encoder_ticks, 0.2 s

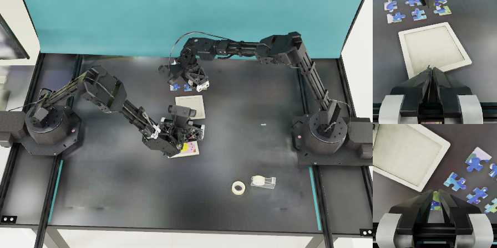R joints -25 35 -13 0 69 -62, 204 -14 49, -1 -2 -100, 80 61 -2, 7. L joints -14 44 8 -108 -71 40, 81 -1 16, 88 -18 -43, -19 -98 2, 0. Camera -773 -23 1254, 56 1 -83, 3 -100 0
1766,2446,1899,2050,2836,1348,7,1893,2547,2135,823,1238,2501,0

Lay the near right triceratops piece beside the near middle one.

1689,2472,1852,2037,2855,999,0,1896,2558,2136,814,1245,2502,0
